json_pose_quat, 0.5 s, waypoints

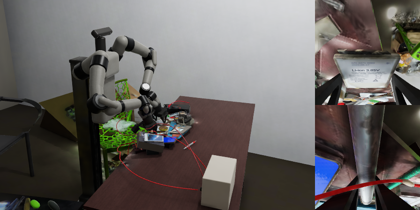R 313 -4 18, 25 22 -94, -67 74 0, 20. L 274 216 17, 8 34 -94, -97 26 1, 66. Camera 930 -1583 823, -33 88 -34, 94 35 0
{"right": {"position": [0.313, -0.004, 0.018], "rotation": [0.160, -0.353, 0.920, 0.061], "gripper": 0.020}, "left": {"position": [0.274, 0.216, 0.017], "rotation": [0.136, -0.600, 0.781, 0.111], "gripper": 0.066}}

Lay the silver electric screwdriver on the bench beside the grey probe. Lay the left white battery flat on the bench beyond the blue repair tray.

{"right": {"position": [0.315, -0.005, 0.044], "rotation": [0.243, -0.345, 0.902, 0.088], "gripper": 0.000}, "left": {"position": [0.271, 0.213, 0.054], "rotation": [0.137, -0.597, 0.783, 0.110], "gripper": 0.025}}
